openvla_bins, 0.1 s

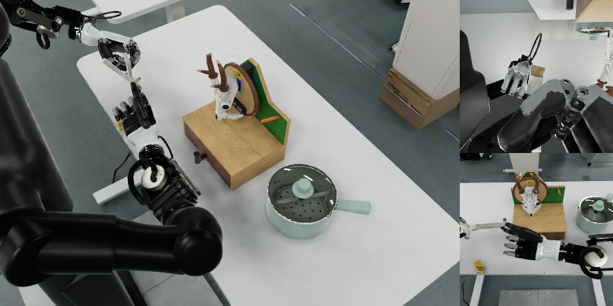R -221 -161 982, 9 -98 -17, -20 -19 96, 14, tips -66 137 177, -68 169 195, -65 125 143, -84 131 130, -103 137 119. L -270 -226 1151, 44 76 -47, 90 -36 26, 9, tips 38 119 194, 42 163 208, 45 124 154, 66 127 145, 87 134 139. Camera 998, 0 -59 -81

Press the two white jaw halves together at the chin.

127 127 128 127 124 132 0 128 128 128 128 128 128 128 128 128 128 128 128 128 128 128 135 126 113 106 141 124 0 128 128 128 128 128 128 128 128 128 128 128 128 128 128 128
